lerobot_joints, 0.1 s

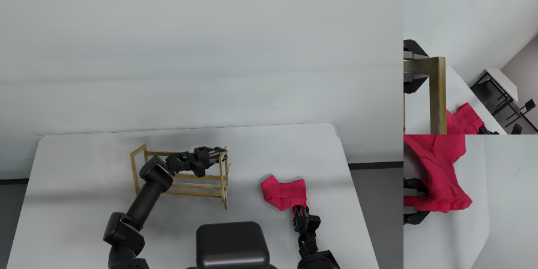R joints 30 -37 17 -84 -38 -26 -18, 332 -398 37, 92 -16 -36, -17 -99 0, 13. L joints -33 22 -42 -70 -8 -31 -39, 509 -41 264, 24 -95 -21, -71 -2 -70, 20. Camera 33 54 1348, 47 -1 -88, -4 -100 -1
{"right_j1.pos": 29.8, "right_j2.pos": -36.7, "right_j3.pos": 17.1, "right_j4.pos": -84.0, "right_j5.pos": -38.2, "right_j6.pos": -26.2, "right_j7.pos": -17.9, "right_grip.pos": 12, "left_j1.pos": -33.1, "left_j2.pos": 21.9, "left_j3.pos": -42.0, "left_j4.pos": -70.0, "left_j5.pos": -7.7, "left_j6.pos": -31.2, "left_j7.pos": -38.5, "left_grip.pos": 18}

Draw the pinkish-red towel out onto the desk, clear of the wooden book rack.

{"right_j1.pos": 29.6, "right_j2.pos": -36.7, "right_j3.pos": 17.1, "right_j4.pos": -83.9, "right_j5.pos": -38.4, "right_j6.pos": -26.2, "right_j7.pos": -17.8, "right_grip.pos": 0, "left_j1.pos": -33.1, "left_j2.pos": 21.9, "left_j3.pos": -42.0, "left_j4.pos": -70.0, "left_j5.pos": -7.7, "left_j6.pos": -31.2, "left_j7.pos": -38.5, "left_grip.pos": 0}
